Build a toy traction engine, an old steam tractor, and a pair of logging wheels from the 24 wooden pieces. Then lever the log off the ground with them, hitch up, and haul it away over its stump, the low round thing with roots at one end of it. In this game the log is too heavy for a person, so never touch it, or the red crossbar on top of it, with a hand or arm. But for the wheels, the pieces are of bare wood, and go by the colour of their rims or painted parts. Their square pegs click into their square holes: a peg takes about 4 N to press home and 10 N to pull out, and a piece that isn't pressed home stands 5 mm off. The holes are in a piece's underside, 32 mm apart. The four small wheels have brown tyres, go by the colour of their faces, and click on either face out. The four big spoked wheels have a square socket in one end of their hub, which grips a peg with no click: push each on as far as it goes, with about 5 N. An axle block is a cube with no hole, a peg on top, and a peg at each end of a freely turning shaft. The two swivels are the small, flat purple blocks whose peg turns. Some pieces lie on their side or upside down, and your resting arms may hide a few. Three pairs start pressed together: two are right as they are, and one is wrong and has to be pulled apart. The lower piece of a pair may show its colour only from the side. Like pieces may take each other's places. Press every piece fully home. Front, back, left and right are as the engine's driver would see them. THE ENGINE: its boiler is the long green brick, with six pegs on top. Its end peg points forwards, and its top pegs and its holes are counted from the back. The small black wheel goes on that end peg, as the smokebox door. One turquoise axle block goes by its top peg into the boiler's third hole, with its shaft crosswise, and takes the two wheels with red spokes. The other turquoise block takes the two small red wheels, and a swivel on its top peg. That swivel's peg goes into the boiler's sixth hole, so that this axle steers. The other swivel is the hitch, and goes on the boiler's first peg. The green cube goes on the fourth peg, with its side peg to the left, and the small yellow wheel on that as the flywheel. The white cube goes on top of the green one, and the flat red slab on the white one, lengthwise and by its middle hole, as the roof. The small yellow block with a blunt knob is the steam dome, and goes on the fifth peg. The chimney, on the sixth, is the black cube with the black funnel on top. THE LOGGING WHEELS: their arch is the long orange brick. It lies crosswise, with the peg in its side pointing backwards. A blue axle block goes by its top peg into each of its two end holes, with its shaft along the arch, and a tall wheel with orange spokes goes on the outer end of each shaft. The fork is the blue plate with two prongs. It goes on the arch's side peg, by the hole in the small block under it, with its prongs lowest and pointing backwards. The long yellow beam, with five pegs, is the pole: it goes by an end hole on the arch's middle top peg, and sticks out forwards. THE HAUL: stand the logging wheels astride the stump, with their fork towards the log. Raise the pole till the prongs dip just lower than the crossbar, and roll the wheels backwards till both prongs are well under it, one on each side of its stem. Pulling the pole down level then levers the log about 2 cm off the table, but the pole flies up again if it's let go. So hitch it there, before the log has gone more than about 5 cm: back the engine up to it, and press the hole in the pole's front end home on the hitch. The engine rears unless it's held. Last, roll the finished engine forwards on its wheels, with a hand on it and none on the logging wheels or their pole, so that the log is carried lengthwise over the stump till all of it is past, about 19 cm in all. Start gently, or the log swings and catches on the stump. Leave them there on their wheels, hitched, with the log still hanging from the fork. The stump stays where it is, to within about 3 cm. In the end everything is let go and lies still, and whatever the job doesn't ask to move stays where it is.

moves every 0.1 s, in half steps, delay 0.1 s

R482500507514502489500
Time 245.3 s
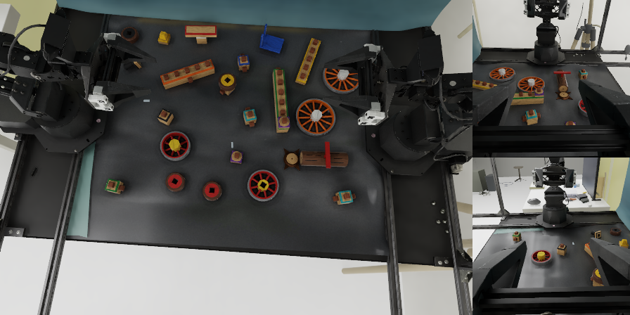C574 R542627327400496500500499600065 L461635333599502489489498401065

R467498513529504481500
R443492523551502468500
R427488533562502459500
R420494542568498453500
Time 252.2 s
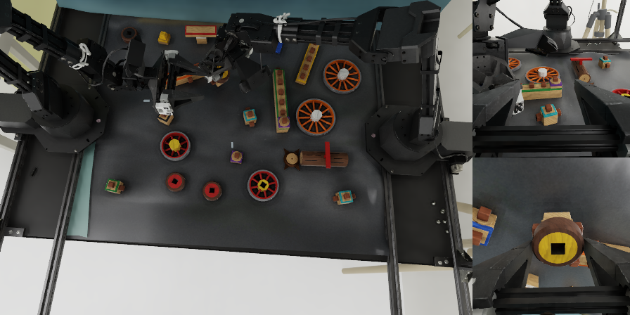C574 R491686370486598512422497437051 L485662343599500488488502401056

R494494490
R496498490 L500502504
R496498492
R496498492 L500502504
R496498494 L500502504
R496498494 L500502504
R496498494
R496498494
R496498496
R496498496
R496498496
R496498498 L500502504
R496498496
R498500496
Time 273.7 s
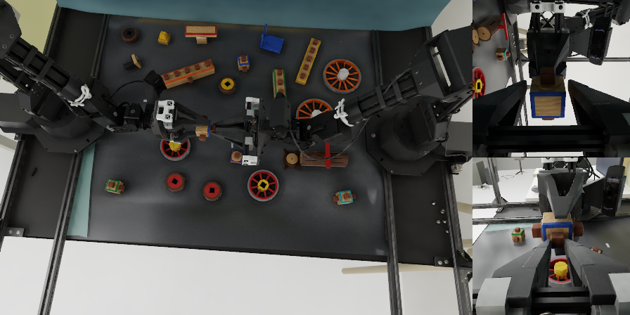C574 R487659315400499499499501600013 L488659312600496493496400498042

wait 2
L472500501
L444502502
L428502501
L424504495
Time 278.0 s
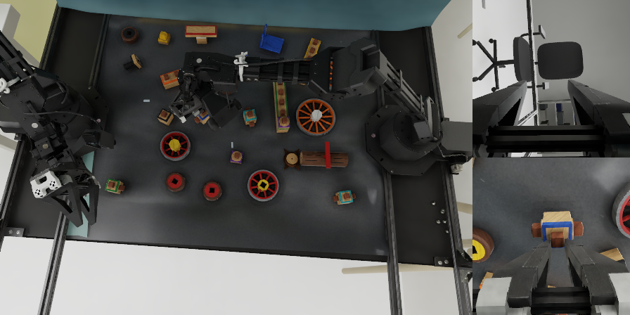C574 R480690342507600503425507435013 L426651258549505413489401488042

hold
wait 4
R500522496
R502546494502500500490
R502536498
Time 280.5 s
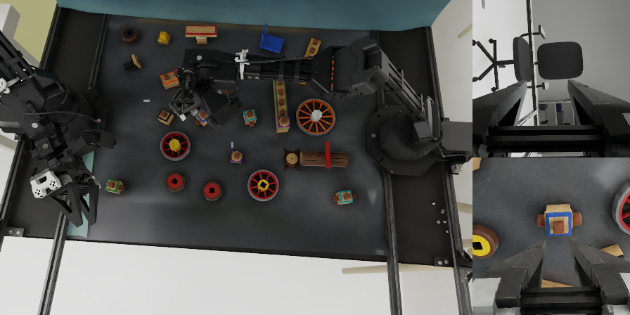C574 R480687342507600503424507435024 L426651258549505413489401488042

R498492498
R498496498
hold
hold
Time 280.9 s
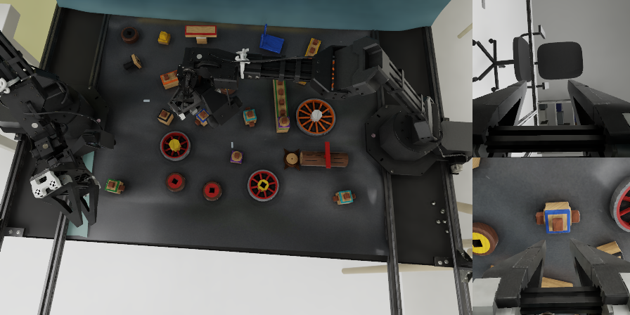C574 R480686342506600503424507435024 L426651258549505413489401488042

hold
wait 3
L507512478516506495515
L518524453532512491515
L533544432555518484508
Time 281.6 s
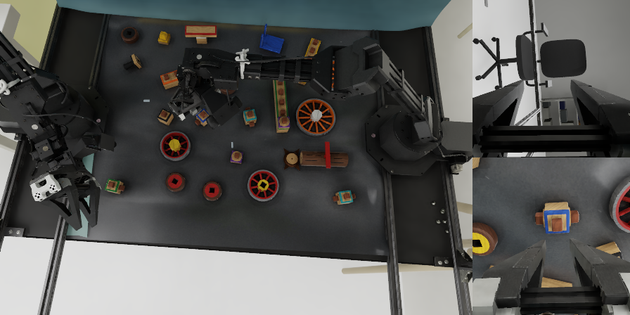C574 R479686342506600503424507435024 L426654254545512412486403480055

L549558426569522477500
L575564439577518473500
L598564456581512466500
L613562477581510466500
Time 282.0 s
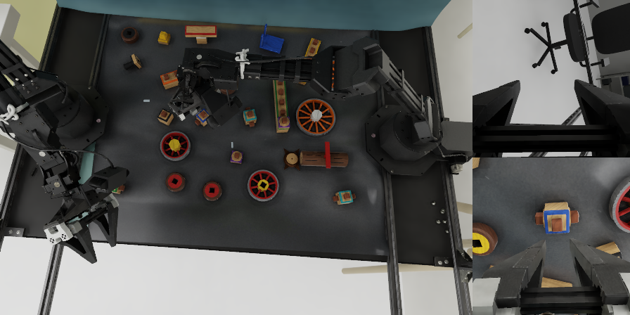C574 R479686342506600503424507435024 L436667244539544419467425443056

L616558489581510470500
L616558503583514474500
L615556513583516478500
L617546531579510484500
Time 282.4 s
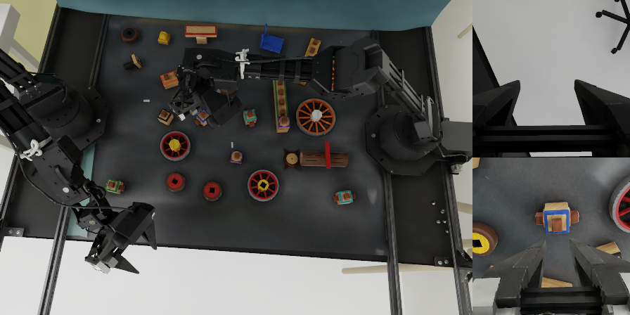C574 R479686342506600503424507435024 L455680244542573445448470420056

L626538546579506482500
L637522566581502478500
L644506578583498476500
L640492588583494478500
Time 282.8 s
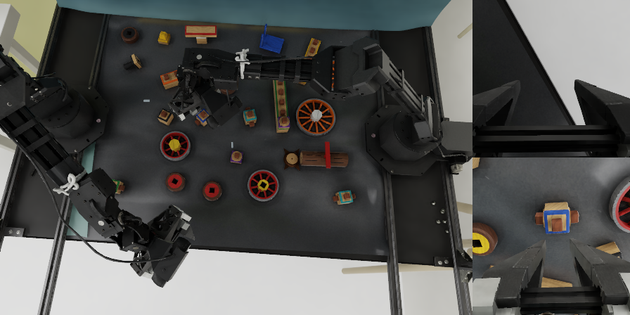C574 R479686342506600503424507435024 L477688255548586484443518420056

L634484596585492482500
L621474605586486488500
L613466611584482490500
L597478610572478493500
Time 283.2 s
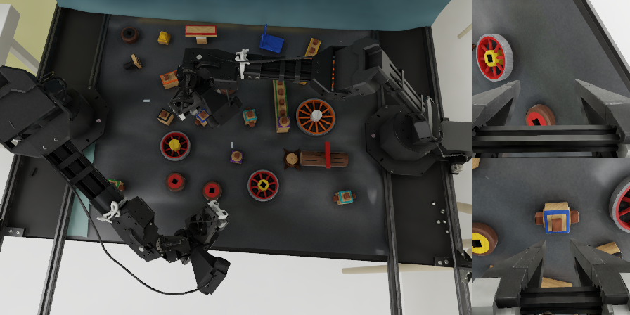C574 R479686342506600503424507435024 L498687271554578531447560441056

L585490604558478493500
L562508579534484495500
L545514556514490493500
L525500531502494494500
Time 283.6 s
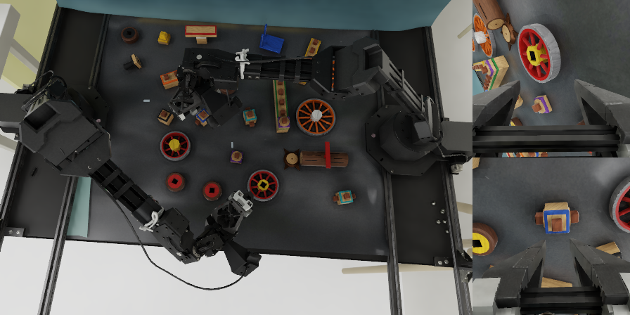C574 R479686342506600503424507435024 L508691285550567555450574455056

L515484513498496492500
L510472510498496492500
L510470508498496492500
L508470508496494492500
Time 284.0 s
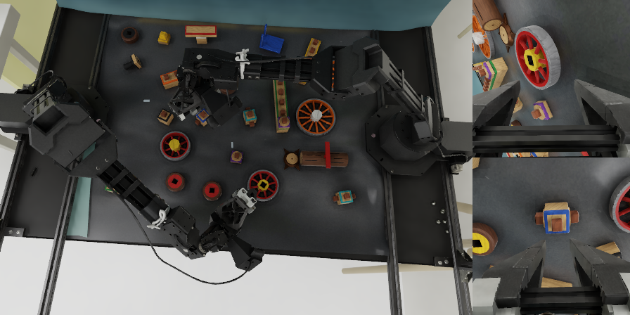C574 R479686342506600503424507435024 L509693286551566555450575456056

L508472508498494492500
L508472508496496492500
L506476508498496494500
L504480504
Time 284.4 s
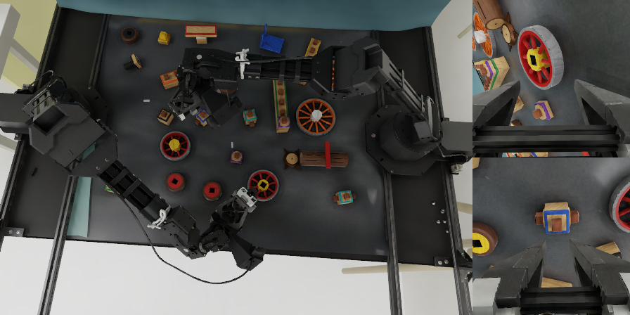C574 R479686342506600503424507435024 L509691286551566555453575455056

L502486500
L502492500
L500494498
L500496498
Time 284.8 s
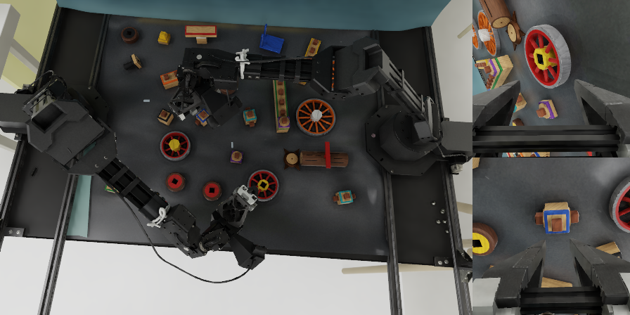C574 R479686342506600503424507435024 L510690287552565555454576454056

hold
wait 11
L508518502
L514538507500502502500
L517550511
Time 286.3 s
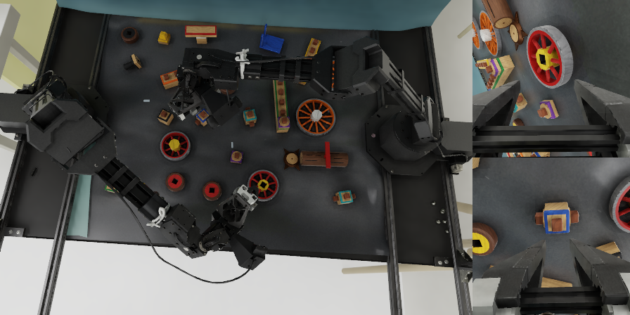C574 R479686342506600503424507435024 L511690286553565554454576453056

L519558519
L513536515
L505522512502500502500
L500514506
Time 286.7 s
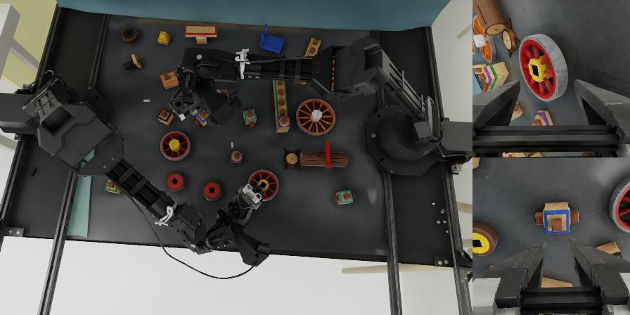C574 R479686342506600503424507435024 L513694288553565554454576454056

L498516504
L496516506
L496516504
L496516504
L496516506
L496514506
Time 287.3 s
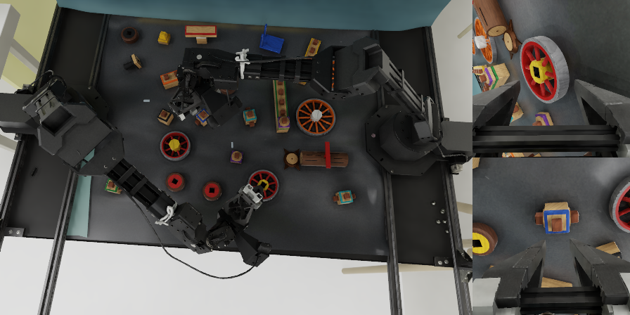C574 R479686342506600503424507435024 L513694288553565554454576454056

L498510504
L498506504
L500504504
hold
